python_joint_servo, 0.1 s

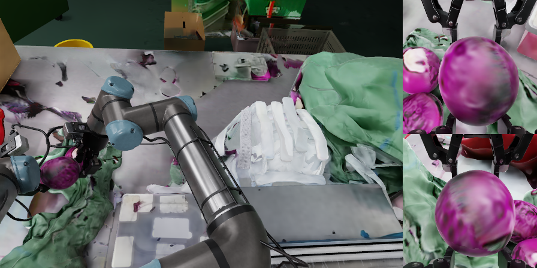R joints 119 -40 46 -92 -59 83, 561 376 164, -31 42 -85, 81 58 0, 52. L joints 110 -81 109 -125 -113 -108, 499 462 168, 23 -33 -92, -81 -59 1, 52. Camera 149 21 902, 64 1 -77, 11 -99 8
right.servo_j([2.085, -0.701, 0.805, -1.605, -1.027, 1.446])
right.gripper.move(0.052)
left.servo_j([1.917, -1.413, 1.904, -2.179, -1.966, -1.877])
left.gripper.move(0.052)

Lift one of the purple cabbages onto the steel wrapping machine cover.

right.servo_j([2.076, -0.738, 0.852, -1.610, -1.017, 1.443])
left.servo_j([1.889, -1.436, 1.910, -2.176, -1.969, -1.890])
